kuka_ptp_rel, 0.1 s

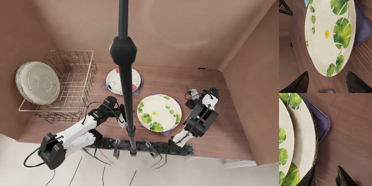R joints -36 96 66 -51 -29 -57, 309 -372 110, 39 31 -87, 41 -90 -14, 21. L joints -34 49 25 -15 31 101, 176 32 154, 28 -79 -54, -37 43 -82, 45. Camera -180 -30 964, 54 2 -84, 8 -100 2

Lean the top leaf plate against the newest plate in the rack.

R: PTP_REL {A1 0.11, A2 0.07, A3 0.12, A4 -0.13, A5 0.06, A6 0.25}
R: GRIP(19.7)
L: PTP_REL {A1 -0.49, A2 3.32, A3 -1.80, A4 4.58, A5 0.27, A6 -0.04}
L: GRIP(42.7)
